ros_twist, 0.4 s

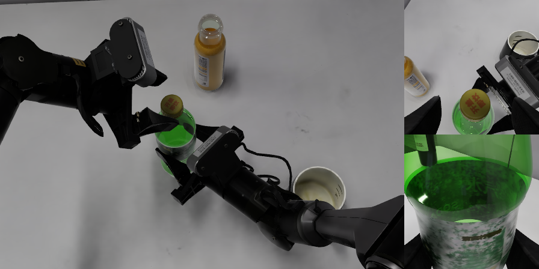R 350 58 107, 66 70 -26, 72 -69 -1, 54. L 347 72 263, 14 -70 -70, -98 -21 2, 63. Camera 21 29 940, 38 -1 -93, -3 -100 0

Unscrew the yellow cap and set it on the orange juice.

right_twist: {linear: {x: 0.000, y: 0.000, z: 0.000}, angular: {x: 0.00, y: 0.00, z: 0.00}}
right_gripper: {position: 0.013}
left_twist: {linear: {x: 0.002, y: -0.020, z: -0.023}, angular: {x: 0.01, y: 0.00, z: -0.10}}
left_gripper: {position: 0.014}
